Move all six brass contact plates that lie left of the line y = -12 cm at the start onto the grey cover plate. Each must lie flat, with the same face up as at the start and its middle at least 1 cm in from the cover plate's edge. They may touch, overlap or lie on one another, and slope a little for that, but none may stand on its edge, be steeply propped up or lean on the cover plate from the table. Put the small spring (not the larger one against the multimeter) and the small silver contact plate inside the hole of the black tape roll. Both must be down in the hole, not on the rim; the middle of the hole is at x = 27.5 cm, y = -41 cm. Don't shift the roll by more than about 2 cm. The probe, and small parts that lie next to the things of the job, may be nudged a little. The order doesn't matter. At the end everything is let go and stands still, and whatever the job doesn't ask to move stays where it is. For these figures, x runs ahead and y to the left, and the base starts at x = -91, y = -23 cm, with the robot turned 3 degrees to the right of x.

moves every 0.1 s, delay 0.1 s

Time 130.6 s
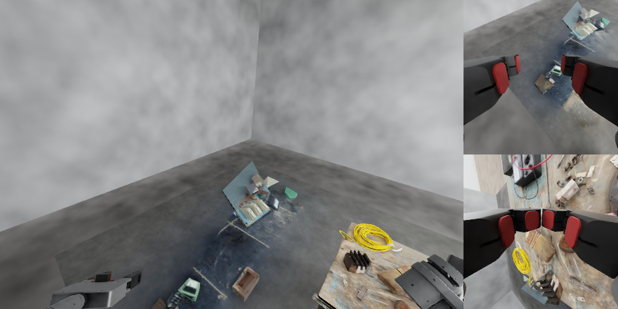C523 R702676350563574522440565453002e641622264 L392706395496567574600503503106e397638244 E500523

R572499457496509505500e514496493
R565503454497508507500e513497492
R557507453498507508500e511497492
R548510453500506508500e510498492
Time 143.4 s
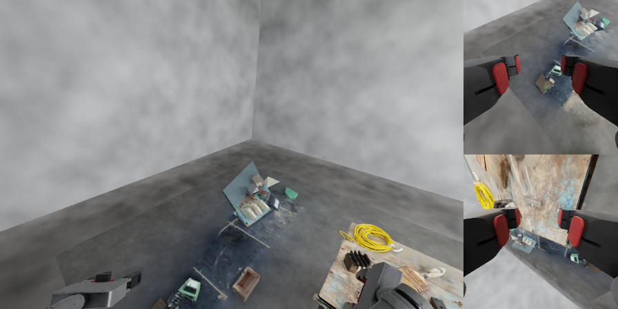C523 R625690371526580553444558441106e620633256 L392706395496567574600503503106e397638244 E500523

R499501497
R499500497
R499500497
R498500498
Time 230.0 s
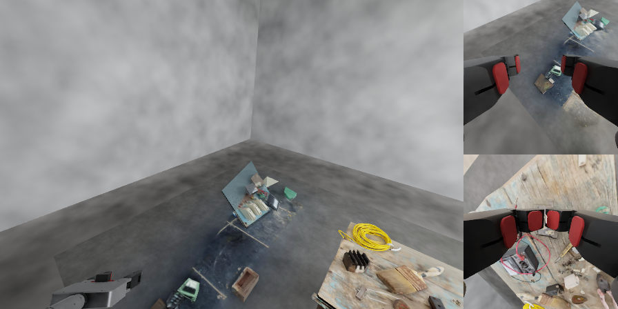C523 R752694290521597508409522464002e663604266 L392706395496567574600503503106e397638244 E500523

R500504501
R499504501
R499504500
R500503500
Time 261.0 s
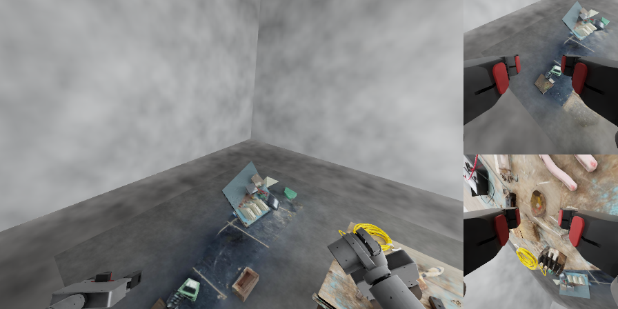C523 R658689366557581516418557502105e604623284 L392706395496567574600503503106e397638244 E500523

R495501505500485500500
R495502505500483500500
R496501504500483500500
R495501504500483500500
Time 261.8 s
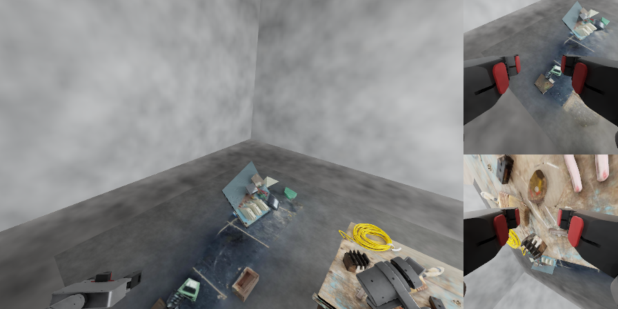C523 R653690371544580541426558465106e614632266 L392706395496567574600503503106e397638244 E500523

R493502503500483500500e525501479
R494501503500483500500
R493501502499483500500
R492501502499483500500
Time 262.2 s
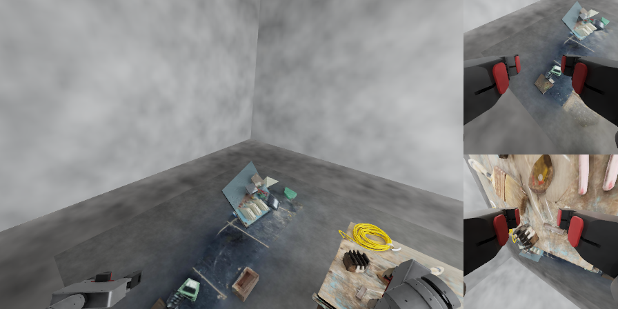C523 R650690373532580551438558447105e624633256 L392706395496567574600503503106e397638244 E500523

R492501501500483500500
R490501498500488501500
R488501495500492501500
R487500495500493500500
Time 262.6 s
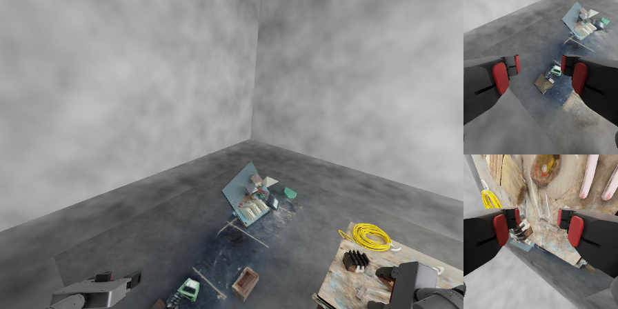C523 R647689373520580556450558435106e632632249 L392706395496567574600503503106e397638244 E500523

R487501495500493500500
R488501496500493500500
R489501494499497500500
R490501493
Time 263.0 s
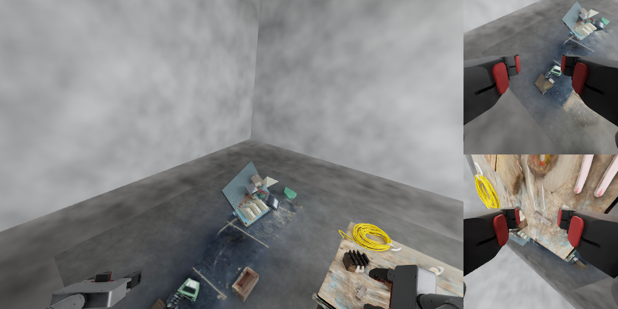C523 R641690371515580558457558431106e633631245 L392706395496567574600503503106e397638244 E500523

R491501493
R492500494
R493500495
R494500495
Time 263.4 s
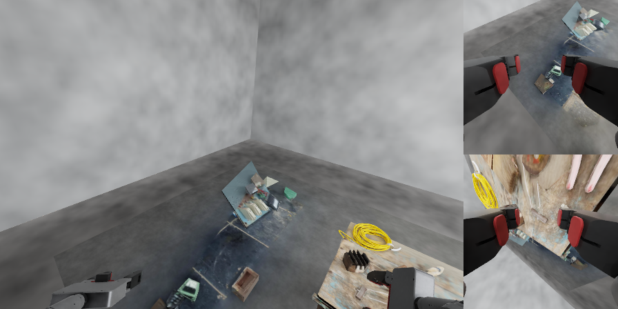C523 R637690368515580558457558430106e632632244 L392706395496567574600503503106e397638244 E500523

R494501495
R495501496
R496500497
R496500497
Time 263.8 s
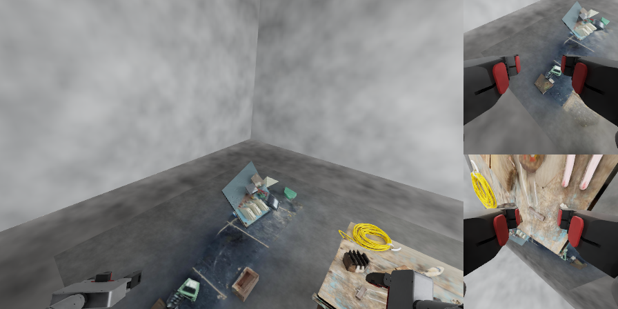C523 R635690367515580558457558430106e631632243 L392706395496567574600503503106e397638244 E500523

R496500496
R497500496
R497501497e493503496
R497501497e493503496
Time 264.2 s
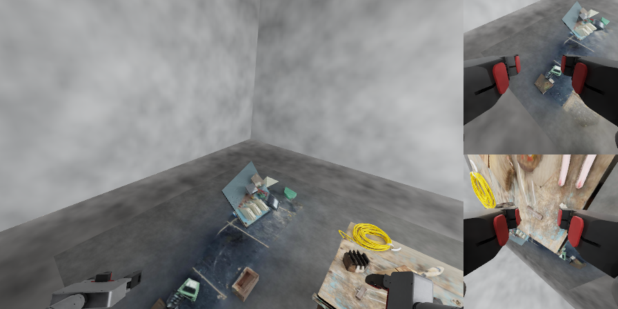C523 R634690366515580557457558430106e630633242 L392706395496567574600503503106e397638244 E500523

R496500497
R497500497
R497500498
R497500497
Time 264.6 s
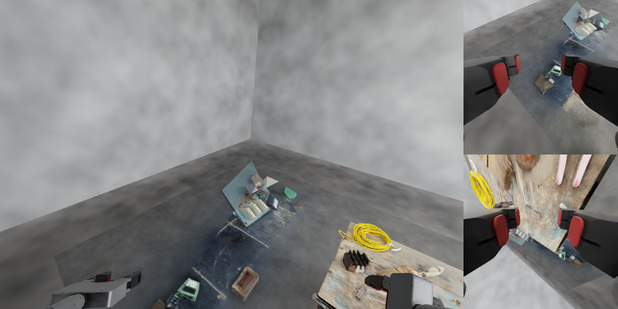C523 R633690364515580557457558430106e628634241 L392706395496567574600503503106e397638244 E500523

R497500497
R497501497
R497500497
R497500498
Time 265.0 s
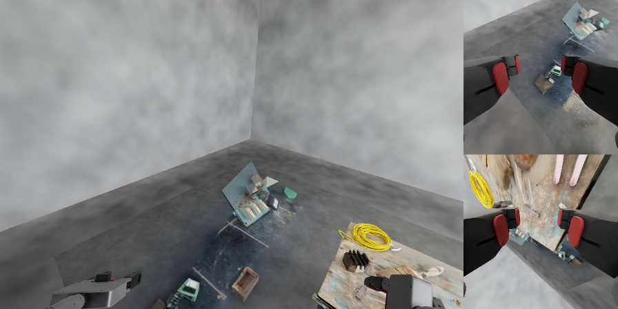C523 R632690363515580557457558430106e627634240 L392706395496567574600503503106e397638244 E500523

hold
hold
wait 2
R501497500
R501495501
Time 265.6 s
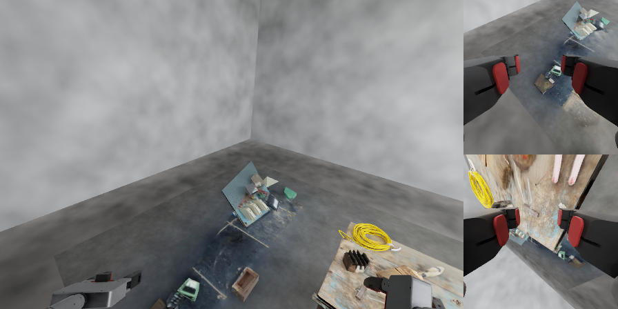C523 R631690363515581557457557430106e627634241 L392706395496567574600503503106e397638244 E500523

R504494502500503500500
R506493502500506500500
R509495502501511500500
R510498502501516500500
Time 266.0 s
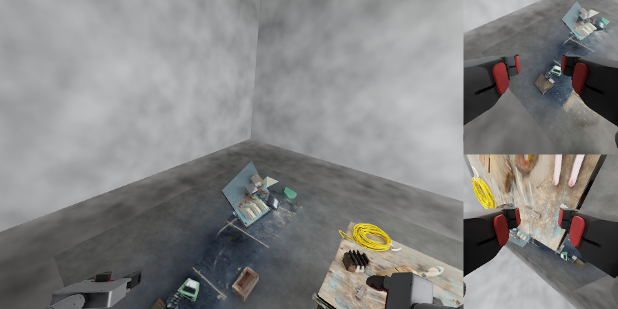C523 R633688363519581556452557434106e625634244 L392706395496567574600503503106e397638244 E500523

R510499501500517500500
R510499501500517500500
R510499501500517500500
R509499501500516500500
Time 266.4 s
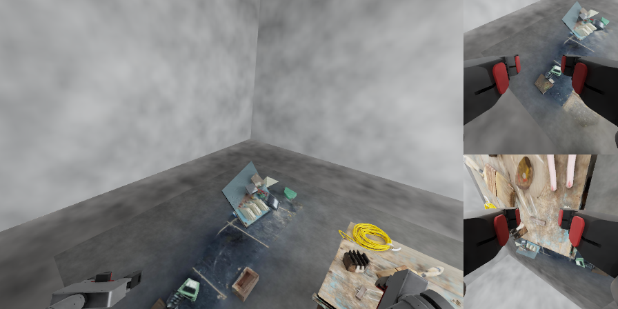C523 R638688363534581548435557450106e615635252 L392706395496567574600503503106e397638244 E500523

R505501501500508499500
R501504501
R498505499
R497505497
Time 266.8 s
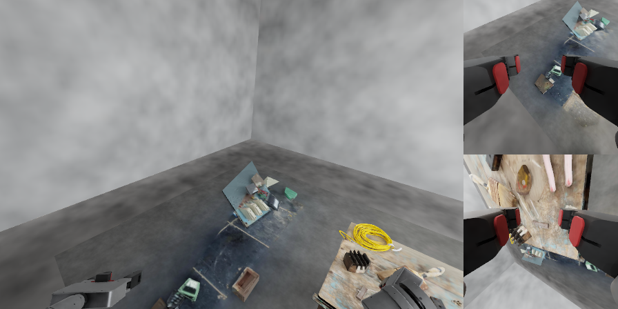C523 R639689363538581546432558455106e611635255 L392706395496567574600503503106e397638244 E500523

R498504498
R496501499500496500500
R494500500500492500500
R493501499500491501500
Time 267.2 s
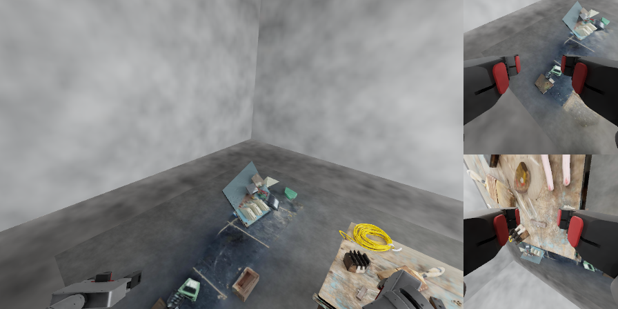C523 R637690363536580548434558452105e612636253 L392706395496567574600503503106e397638244 E500523

R495501499500492500500
R497501499500495500500e502501493
R497500500500495500500
R496500500500494500500
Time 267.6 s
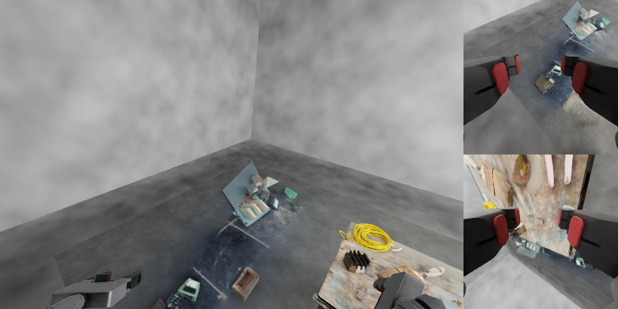C523 R635690363530580552439558446106e615636249 L392706395496567574600503503106e397638244 E500523

R496501499500495500500
R496501499500495500500
R497500500499494500500
R496500500499494500500
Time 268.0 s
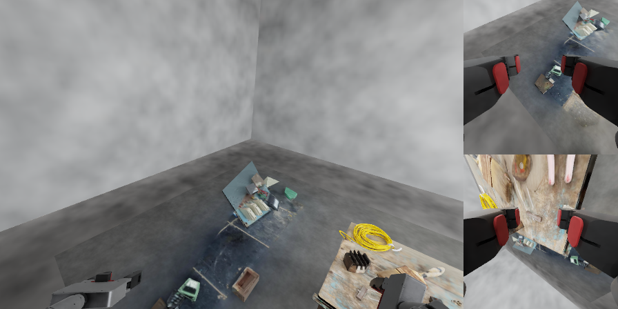C523 R633690363526580554444558441105e618636246 L392706395496567574600503503106e397638244 E500523

R497500500500496500500
R498501499500497500500
R497500499500496500500
R496500499500495500500
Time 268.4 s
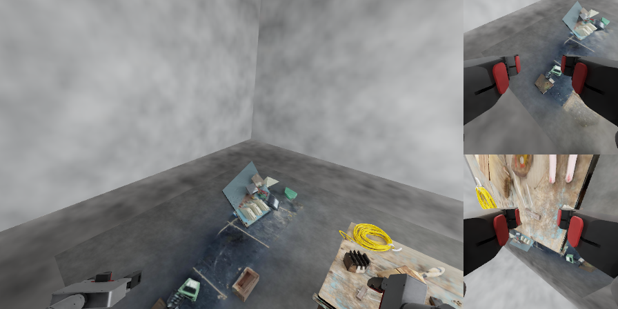C523 R632690363522580555448558437106e621635244 L392706395496567574600503503106e397638244 E500523

R496501499500495500500
R497500499500495500500
R498500499
Re496501499
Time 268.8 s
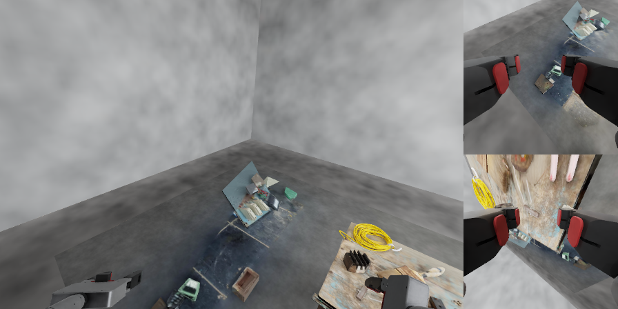C523 R631690363519580557452558434106e623635242 L392706395496567574600503503106e397638244 E500523

Re495501499
hold
hold
hold
